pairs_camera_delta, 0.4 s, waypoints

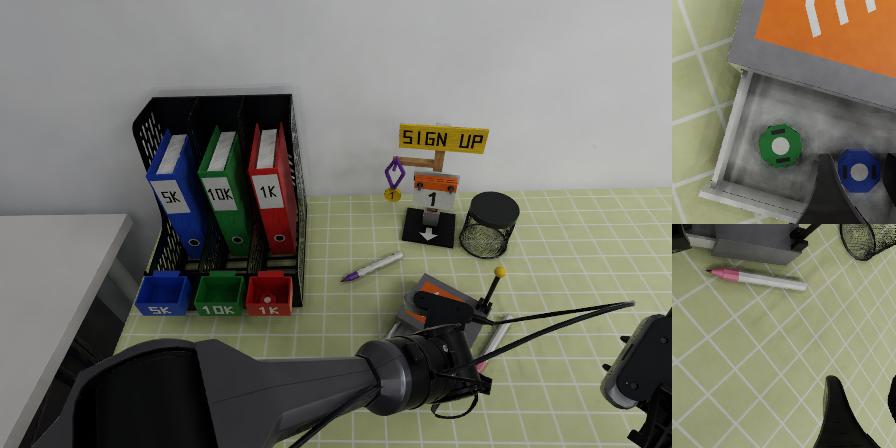R 324 150 423, 0 3 100, 56 -83 3, 32. L 139 214 562, 17 38 91, 93 24 -27, 32. Camera 591, -5 -67 -74

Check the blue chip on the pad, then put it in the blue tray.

R: position x=+0 y=+0 z=+0 grip=-1 | L: position x=+1 y=+0 z=+0 rotation rx=+0.0 ry=+0.2 rz=-0.2 grip=-6
